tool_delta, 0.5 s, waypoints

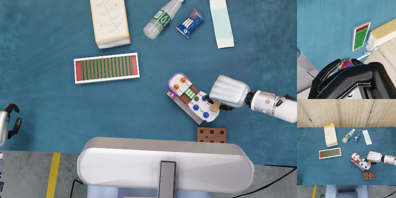R 225 957 162, -23 87 -45, -88 1 47, 23, tips -22 103 111, -42 122 137, -43 79 92, -54 79 74, -68 84 61. L -414 931 125, 62 67 40, -6 -47 88, 17, tips 29 97 114, 53 115 133, 49 78 87, 63 78 74, 72 83 55. Camera 1117, 0 98 19, 100 0 0

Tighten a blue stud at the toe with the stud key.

R497499504506499487506i500500500m500500500r500500500 L500500500500500500501t500501499i500499500r500500500
